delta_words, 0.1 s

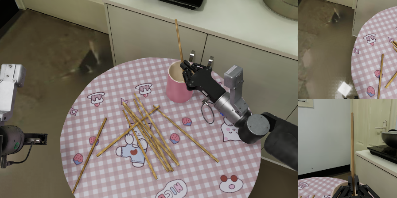R 102 685 539, -68 -12 73, 73 0 68, 5. L -277 692 314, 2 91 42, 100 -1 -4, 15. Camera 823, 0 85 53, 100 0 0

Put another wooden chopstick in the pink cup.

R right 1 down 10 near 4 tipaway 0 close 5 L right 0 close 1
